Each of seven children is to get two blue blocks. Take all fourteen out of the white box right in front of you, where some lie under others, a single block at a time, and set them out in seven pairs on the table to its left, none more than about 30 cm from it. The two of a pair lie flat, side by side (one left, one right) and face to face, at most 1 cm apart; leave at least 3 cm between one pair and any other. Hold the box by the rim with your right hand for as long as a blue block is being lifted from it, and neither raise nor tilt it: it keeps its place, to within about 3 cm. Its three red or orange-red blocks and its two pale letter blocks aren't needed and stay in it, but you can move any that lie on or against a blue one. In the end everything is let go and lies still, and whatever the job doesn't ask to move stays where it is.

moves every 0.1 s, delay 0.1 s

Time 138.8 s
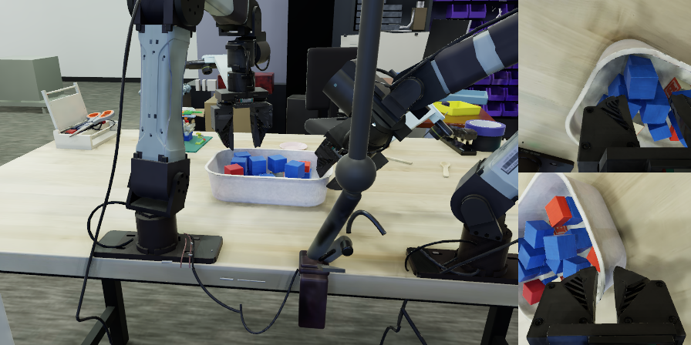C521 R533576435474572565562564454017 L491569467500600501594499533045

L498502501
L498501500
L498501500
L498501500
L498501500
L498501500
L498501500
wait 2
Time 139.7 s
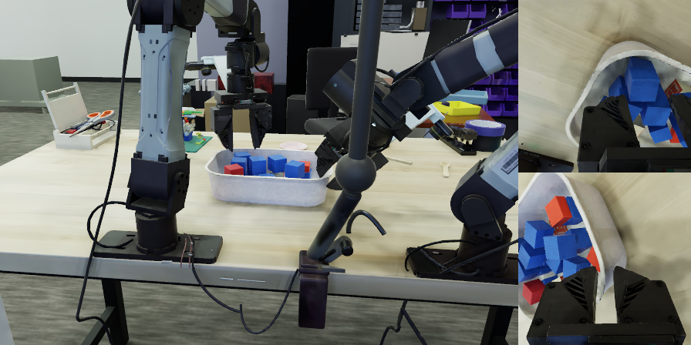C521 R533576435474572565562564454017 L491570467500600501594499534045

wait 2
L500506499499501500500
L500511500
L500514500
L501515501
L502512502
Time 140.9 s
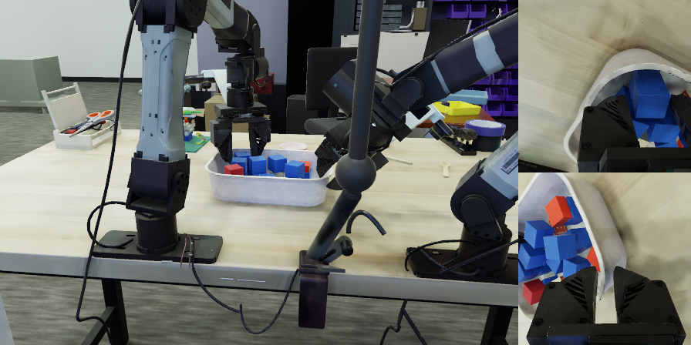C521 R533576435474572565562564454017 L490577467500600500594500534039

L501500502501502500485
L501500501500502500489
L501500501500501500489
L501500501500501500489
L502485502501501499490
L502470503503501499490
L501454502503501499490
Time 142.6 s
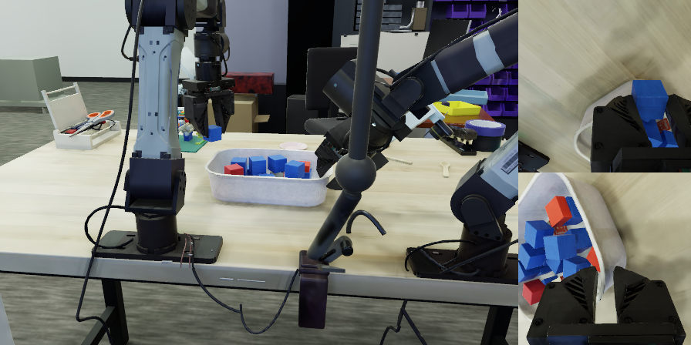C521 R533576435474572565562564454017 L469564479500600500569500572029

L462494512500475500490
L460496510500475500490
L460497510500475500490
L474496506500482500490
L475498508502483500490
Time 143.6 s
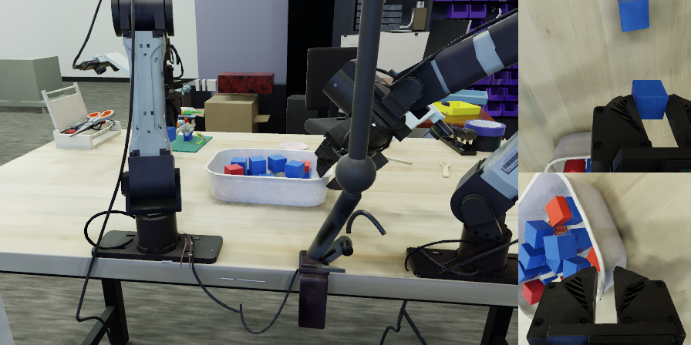C521 R533576435474572565562564454017 L442568485500600501523500597029

L483523499499486500490
L492528500500489500490
L497525502500492500490
L498522505501495501490
L497517507503497501490
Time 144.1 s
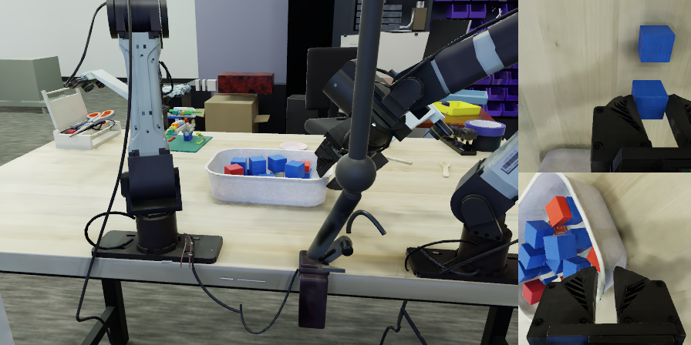C521 R533576435474572565562564454017 L437578484500600498510502599029

L497516505502498501490
L497513504
L495509504502499501490
L494508503
L493507502501501500490
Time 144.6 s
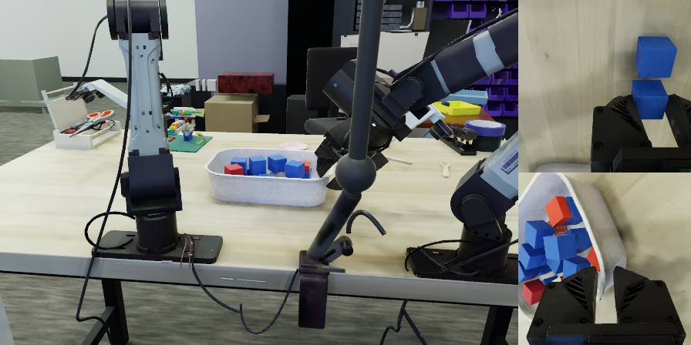C521 R533576435474572565562564454017 L436583484500600500509500600029

L493506502
L496505501
L497505501
L498505500
L498504500
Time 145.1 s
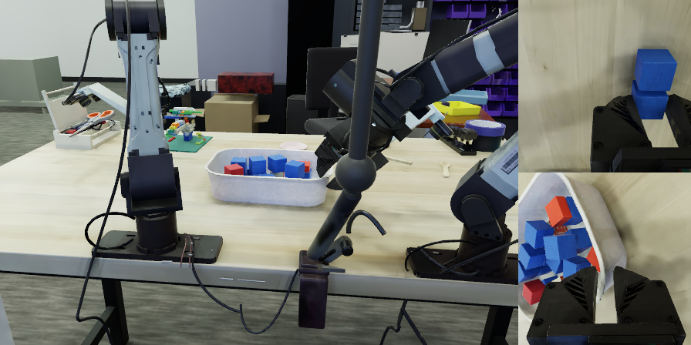C521 R533576435474572565562564454017 L434585485499600501509499600029

L499503500
hold
hold
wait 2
L501500499499501500525
L501500500499501500525
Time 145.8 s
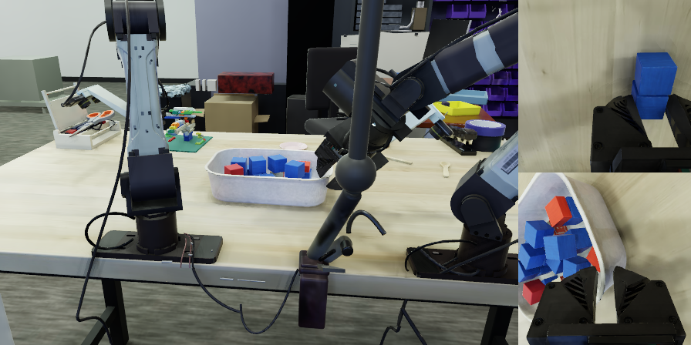C521 R533576435474572565562564454017 L433586485500600501509500600032

L501499500499501500518
hold
L500498500
L500497500
L501480502502500501500
L501462504503500501500
L512445506505501501500
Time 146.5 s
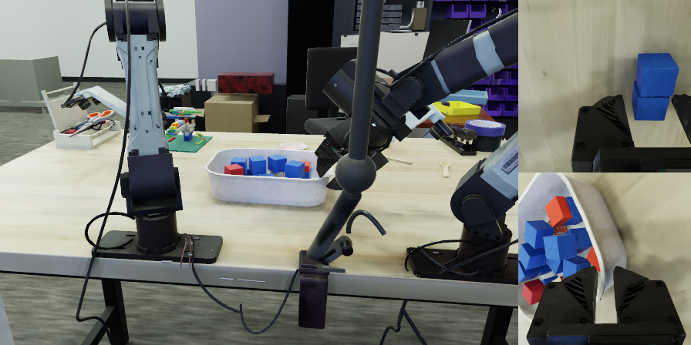C521 R533576435474572565562564454017 L433586485500600500510500600053

L523433507506503502500
L541434501505505501491
L555438497503507500491
L556453492501506500494
L551465489500505500500
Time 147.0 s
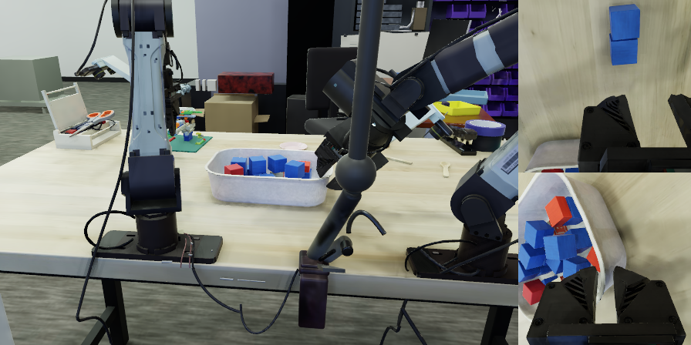C521 R533576435474572565562564454017 L445569489499600505518495598045

L546472486500503500500
L530476490
L529479488502500500500
L532481486501501500500
L539484482500503500500
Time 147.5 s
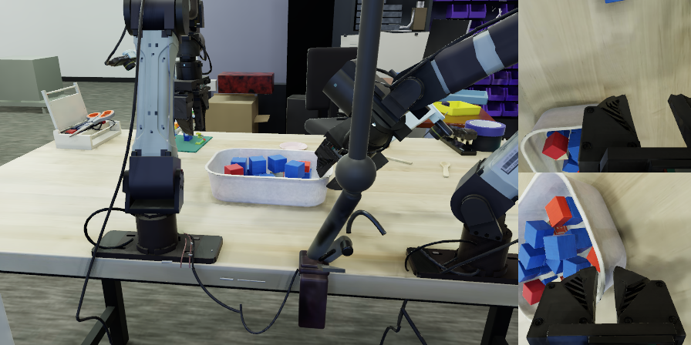C521 R533576435474572565562564454017 L461565486500600502526498597044

L532487483
L533489483501502500500
L534488484502502500500
L538487485504502500500
L543486485505504499500
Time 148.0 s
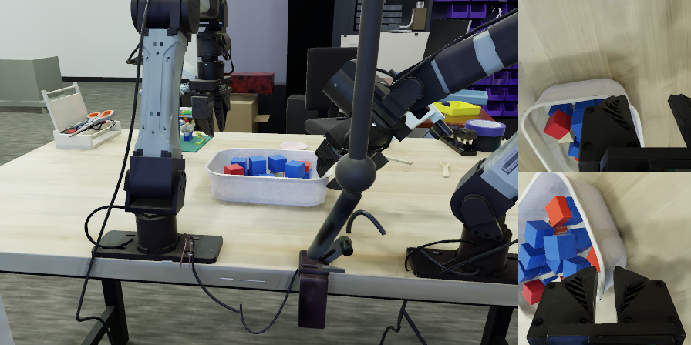C521 R533576435474572565562564454017 L475565482500600500532500595044

L543487483505504499500
L539487483505503499500
L538487481505502498500
L538487479505502498500
L536487477504502498500
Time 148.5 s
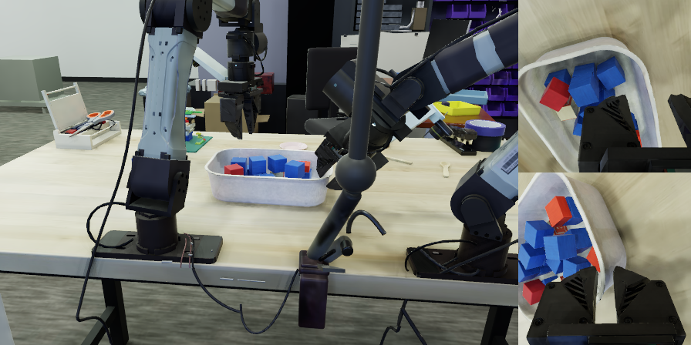C521 R533576435474572565562564454017 L492564475500600501542499591044

L536487475504503498500
L535488473503503498500
L532489473503503498500
L531488471503503498500
L530488469503503498500
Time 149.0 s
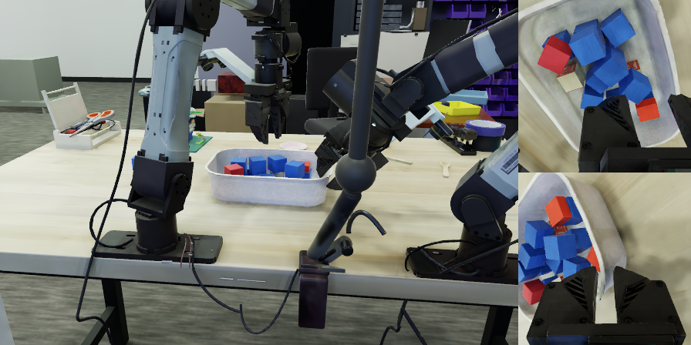C521 R533576435474572565562564454017 L507564465500600501550499587044

L524488473503502498500
L523488472503501497500
L520489474503501497500
L515489479503500497500
L512494483503500497500
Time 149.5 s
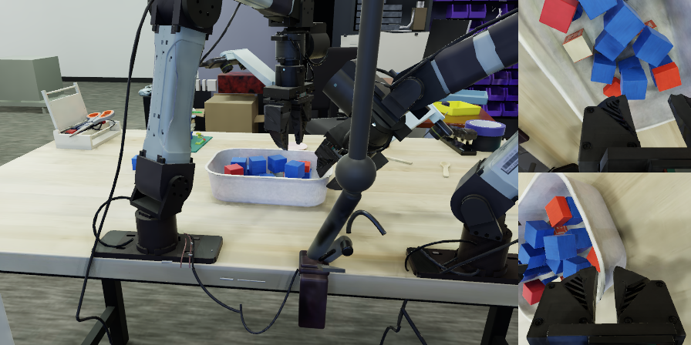C521 R533576435474572565562564454017 L518564453500600501556499583044

L510498486503499497500
L507498489502498498500
L504499495502498498500
L502499500502498498500
L499502501501498499500
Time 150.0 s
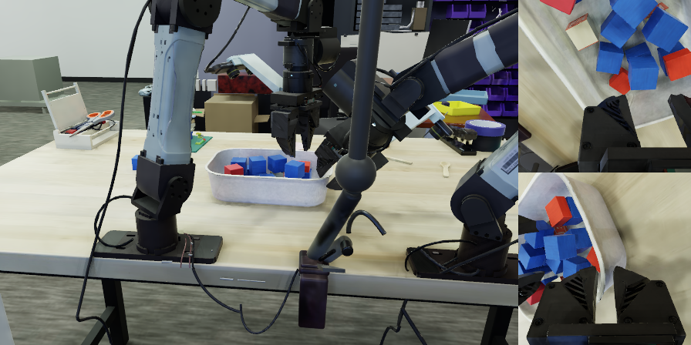C521 R533576435474572565562564454017 L520567450500600501557499582044

L498502501
L498503501500498500500
L497504502
L497505502499499501500
L497506501
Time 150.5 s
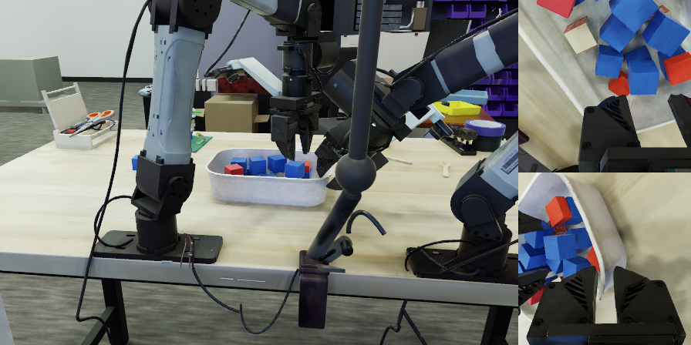C521 R533576435474572565562564454017 L519568450501600501556499583044

L498505500
L498502499
hold
L498500499
L498500499
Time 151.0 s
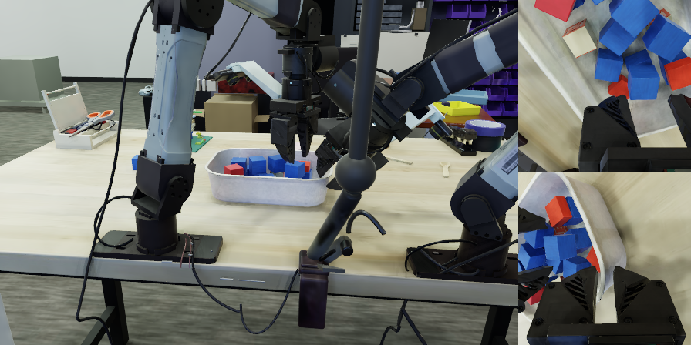C521 R533576435474572565562564454017 L519570451500600501556500583044

L498499499
L498499499
L498499499
L498499499
L498499498
L498499498
L498499498
L498499498
L498504498
L499509498500499501500
L500508499
L502507502
L503507503
L502509502
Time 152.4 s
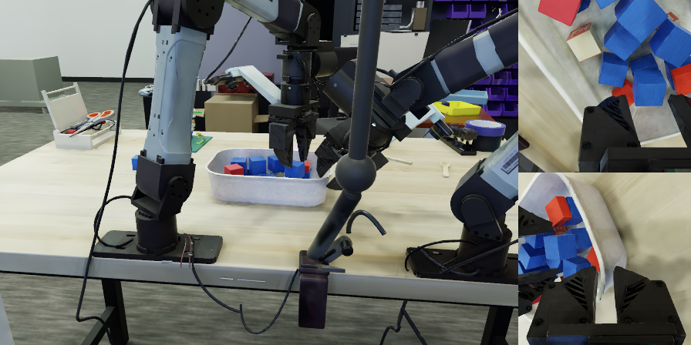C521 R533576435474572565562564454017 L518573450499600500556501583044

L502510501
L502510502
L502509502
L503507502
L503505502
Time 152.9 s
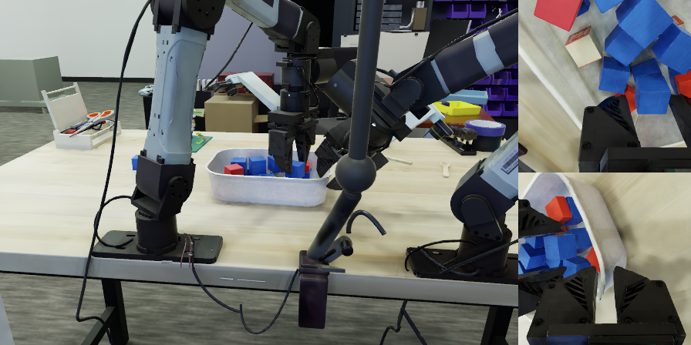C521 R533576435474572565562564454017 L518576450499600500556501583044

L503503502
L502502501
L501501501
hold
hold
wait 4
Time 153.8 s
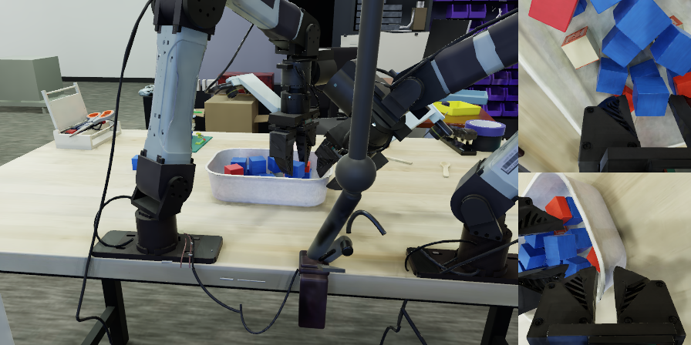C521 R533576435474572565562564454017 L519577450499600500556500583044

hold
hold
L500500501500500500473
L500500501500500500473
L500500501500500500486
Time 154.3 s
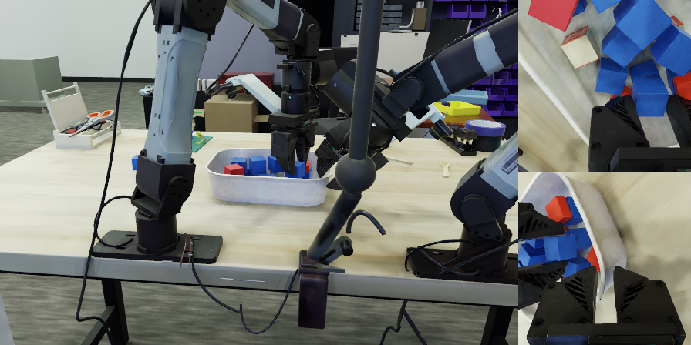C521 R533576435474572565562564454017 L519577451499600500555500584029

L500500500500500500489
L500500500500500500489
L500500500500500500489
L501486501501500499490
L501471501
L500454502502500498490
L499441502503500497490
L485448507502505499490
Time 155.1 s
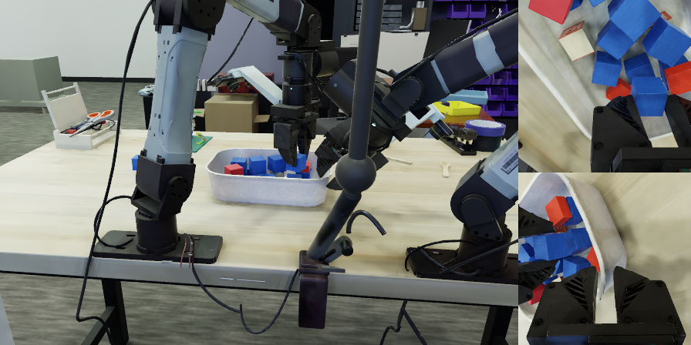C521 R533576435474572565562564454017 L521569452501600502555498584029

L470457512500510501490
L464467514499513502490
L460477517499516502490
L462484517499519501490
L461488520500521501490
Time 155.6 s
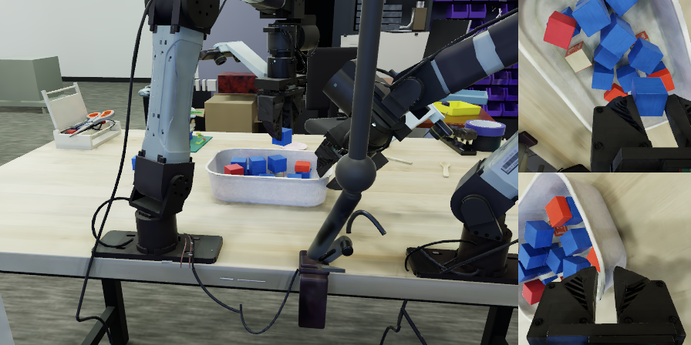C521 R533576435474572565562564454017 L511560459500600501561499579029

L460489521500521500490
L461490521501522500490
L461492521501522500490
L461492519501522500490
L459492518501522500490
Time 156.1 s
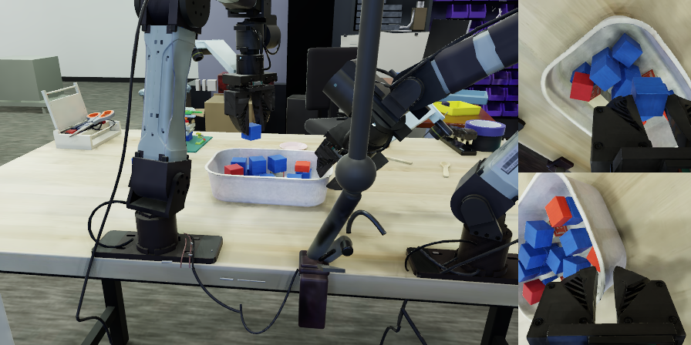C521 R533576435474572565562564454017 L494560467500600499574501567029

L459492518501522500490
L458493516501522500490
L457493514501523500490
L456493512501523500490
L456492511502522500490
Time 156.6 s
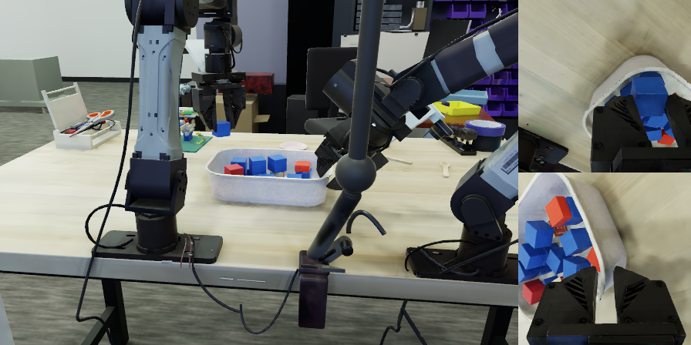C521 R533576435474572565562564454017 L477560473500600499586501552029

L456493510502522500490
L456493509503522500490
L455497506502522500490
L455500504502522500490
L456504503502522500490
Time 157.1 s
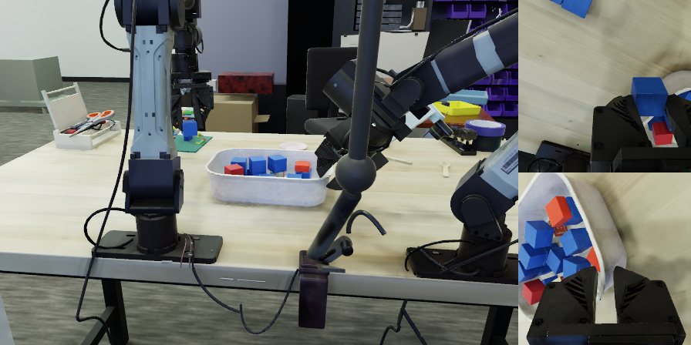C521 R533576435474572565562564454017 L459560475501600498594500534029

L469503503502518500490
L470506501502518500490
L467507500502519500490
L460509498502520500490
L456513496503520500490
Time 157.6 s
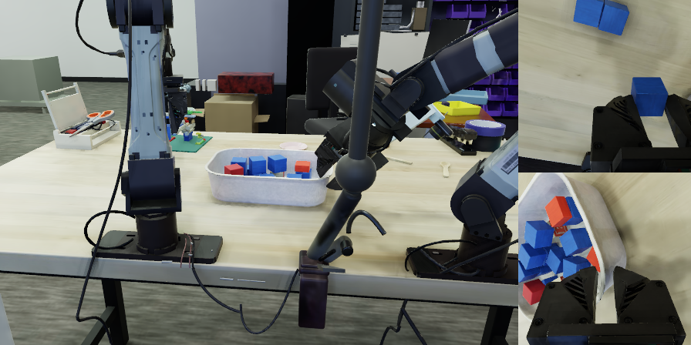C521 R533576435474572565562564454017 L443563472501600497599499516029

L458517496503521500490
L463518496503521500490
L467522499504519501490
L472525501504516501490
L479523502504513501490
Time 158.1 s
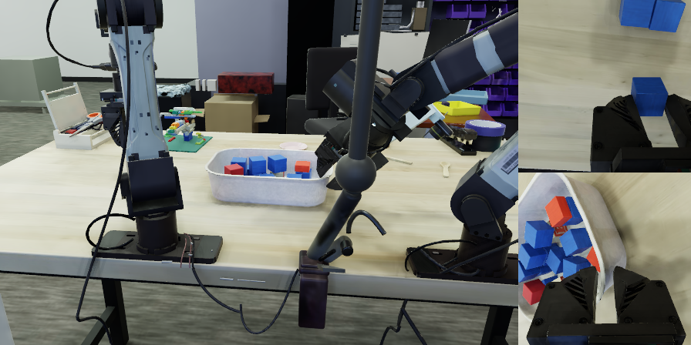C521 R533576435474572565562564454017 L428572467501600496600498498029

L485521506505510501490
L489518508506507501490
L491517509505505501490
L492512509505503501490
L493510509504502501490
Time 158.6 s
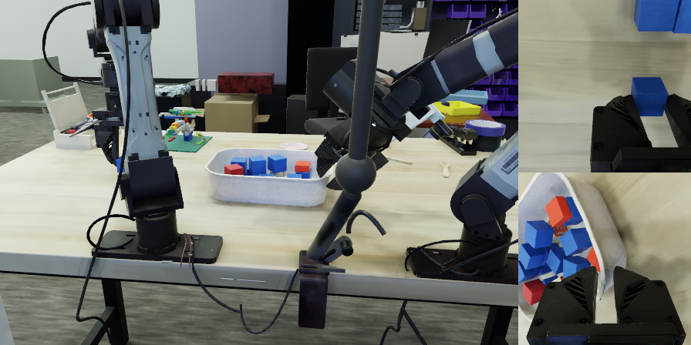C521 R533576435474572565562564454017 L425580466501600496600499492029

L495508508504502500490
L496508507504502500490
L497509506503502500490
L497507506503502500490
L497506507503502500490
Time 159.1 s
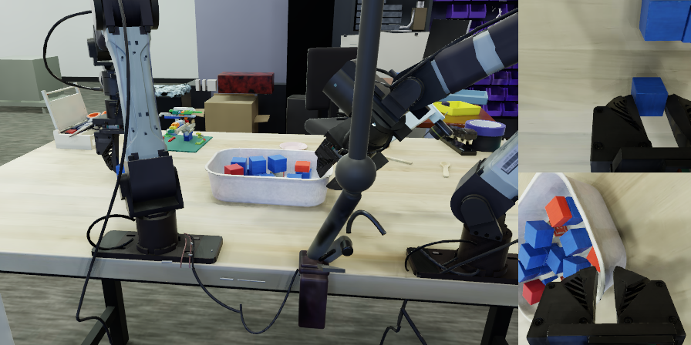C521 R533576435474572565562564454017 L425584466501600497600499491029

L497506507503501500490
L497504506503501500490
L497502505503501500490
L498500505503501500490
L498500504503501500490
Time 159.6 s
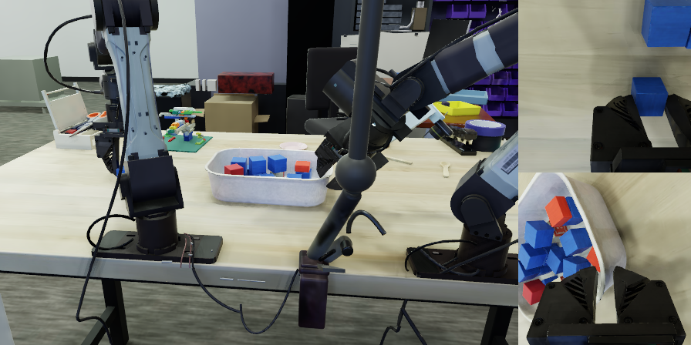C521 R533576435474572565562564454017 L424585467501600497600499491029

L498500504
L498500503
L498500503
L498500503
L498500503
L498500503
L498500503
L498500503
L498500503
L498500503
L498500503
L498500503
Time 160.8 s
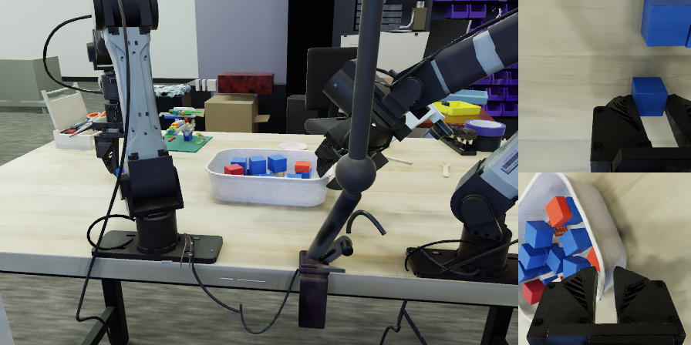C521 R533576435474572565562564454017 L424585467501600498600499490029

L498500503501500500525
L498500503501500500525
L499499502501500500518
L502498501
L504498499
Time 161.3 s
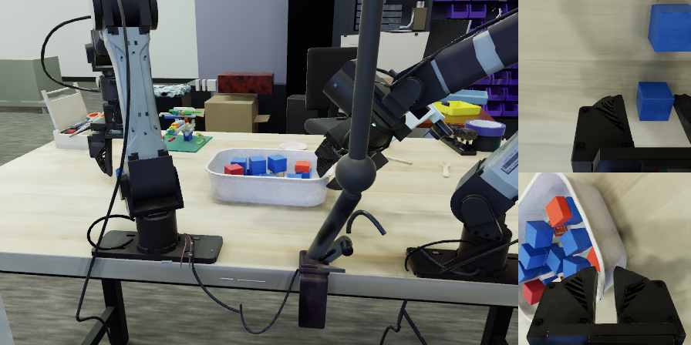C521 R533576435474572565562564454017 L423586468500600501600500490053

L504498498
L504480500500500500500
L504463502501500501500
L513447507503504501500
L522435511504507502500
L537435512503513501492
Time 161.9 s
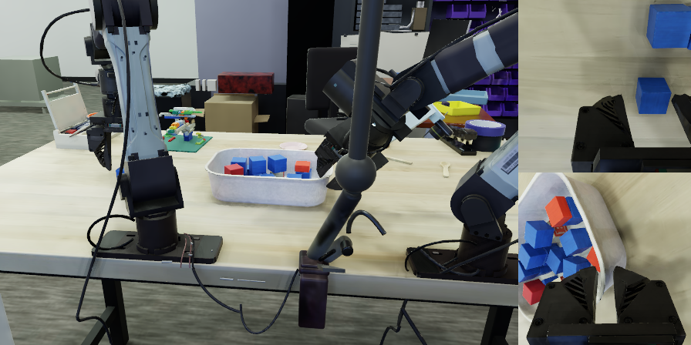C521 R533576435474572565562564454017 L423580470499600502599501489053

L551442510500517500492
L554458505497517499495
L553470500496514499500
L546477497496511499500
L544481497497511499500
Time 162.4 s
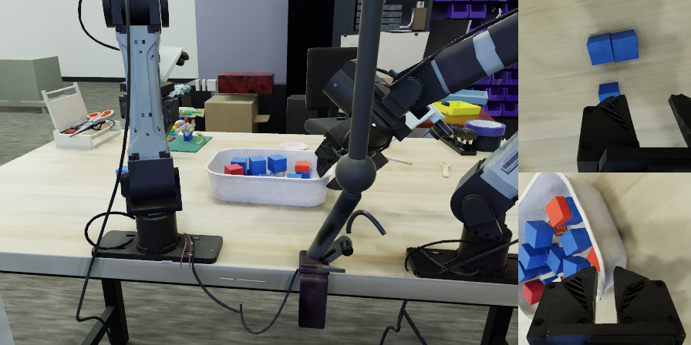C521 R533576435474572565562564454017 L440566477499600505595503468046

L545483500498511499500
L544485500498510499500
L546487499498510499500
L547490498498510500500
L546493496497510500500
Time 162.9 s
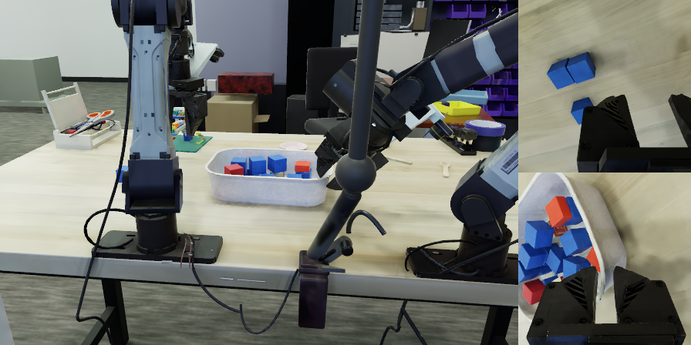C521 R533576435474572565562564454017 L457564478500600504588502452046

L546495494497511500500
L545496493497511500500
L544496492497510500500
L545496490497510500500
L545496488497511500500
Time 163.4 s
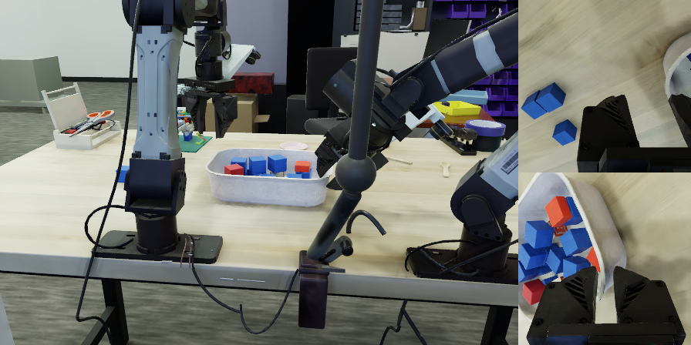C521 R533576435474572565562564454017 L475564477500600503577501437046

L544495488497511500500
L544495485497511500500
L544494483497511500500
L542494481498510501500
L542493479498510500500
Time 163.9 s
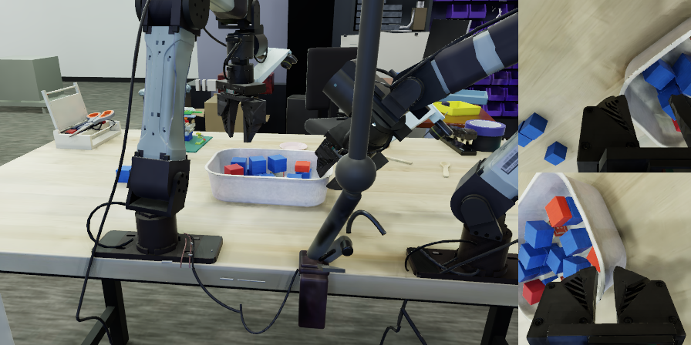C521 R533576435474572565562564454017 L492565473500600501564501423046

L541493477498510500500
L534493480498508501500
L532493480498508501500
L529493480498507501500
L524493482498506501500
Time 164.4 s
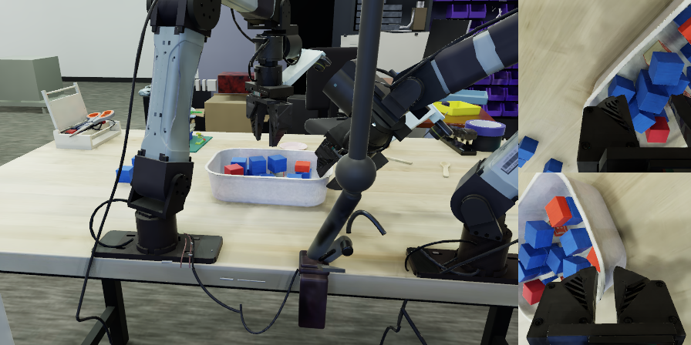C521 R533576435474572565562564454017 L508566466501600501550501414046

L518499484498504501500
L512503488
L509507489
L507509489
L506506491
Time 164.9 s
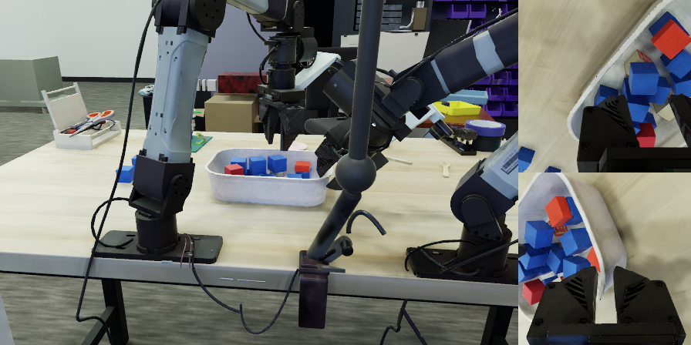C521 R533576435474572565562564454017 L512567462500600501546500411046

L504504494
L501504497
L498505497
L497505498
L497505498
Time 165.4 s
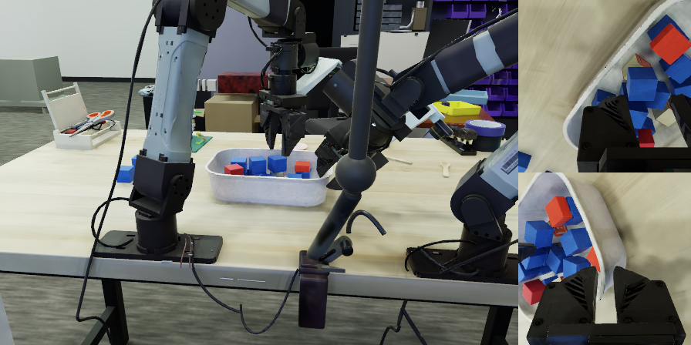C521 R533576435474572565562564454017 L513570462500600501546500411046

L498503498
L499501497
L500499496
L500499496
L499499495
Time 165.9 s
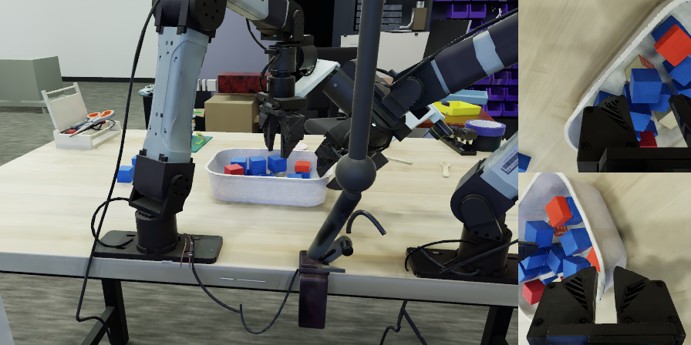C521 R533576435474572565562564454017 L512571463501600501547501412046

L499499496
L500499495
L499499495
L499499495
L499499495
L499499495
L499499495
L500499496
L500499497
L501498497
L501497498
L501496498
L501496498
L501501498
L501506498
L501506498
L501509498
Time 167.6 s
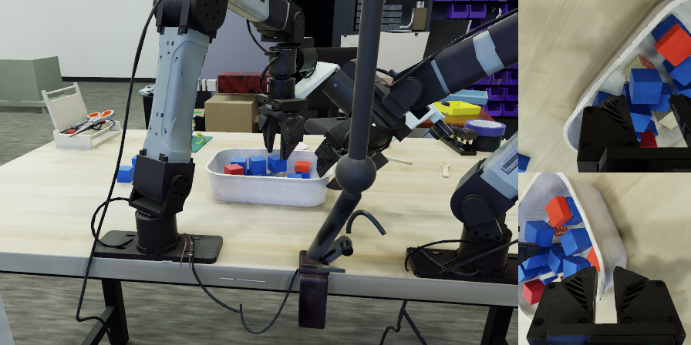C521 R533576435474572565562564454017 L512572462500600500547500412046

L502509499
L502509499
L502509500
L502509500
L502508500
